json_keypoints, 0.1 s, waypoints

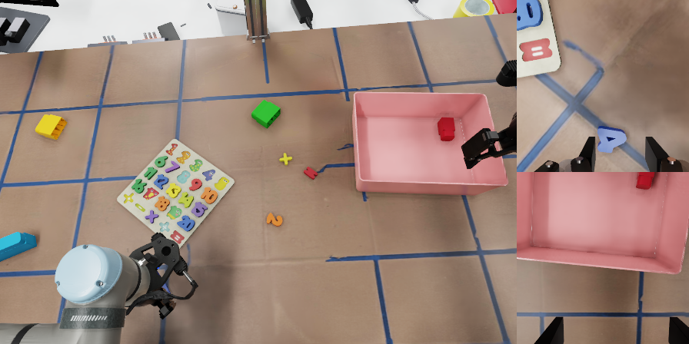R 427 -410 251, 0 0 -100, 0 -100 0, 87. L 255 235 49, 0 0 -100, -76 -65 0, 46. Camera 186 -21 808, 41 4 -91, -4 -100 -6
{"right": {"points": [427.0, -410.1, 371.3, 426.5, -356.6, 251.2, 426.6, -464.1, 251.4]}, "left": {"points": [254.5, 234.9, 168.8, 229.5, 212.9, 48.9, 279.7, 256.3, 48.8]}}

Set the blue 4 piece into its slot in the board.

{"right": {"points": [427.0, -410.4, 371.2, 426.7, -356.4, 251.3, 427.0, -464.0, 251.1]}, "left": {"points": [254.7, 239.9, 153.8, 229.7, 217.6, 33.9, 280.0, 261.6, 33.8]}}
